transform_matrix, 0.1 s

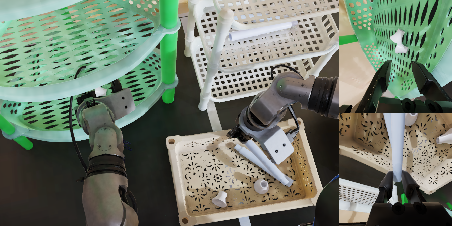R 265 -22 74, 0 1 -100, -46 89 1, 16. L 402 304 98, 60 20 -78, -78 -9 -62, 40. Camera 41 207 848, 37 -9 -92, -22 -98 1
right matrix: -0.887 -0.462 0.001 0.265 -0.462 0.887 0.013 -0.022 -0.007 0.011 -1.000 0.074; gripper: 0.016
left matrix: 0.191 -0.777 0.600 0.402 -0.976 -0.087 0.199 0.304 -0.102 -0.624 -0.775 0.098; gripper: 0.040

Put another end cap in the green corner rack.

right matrix: -0.947 -0.320 0.037 0.271 -0.313 0.942 0.122 -0.030 -0.074 0.104 -0.992 0.099; gripper: 0.000
left matrix: 0.186 -0.770 0.610 0.377 -0.978 -0.089 0.186 0.290 -0.089 -0.632 -0.770 0.126; gripper: 0.041
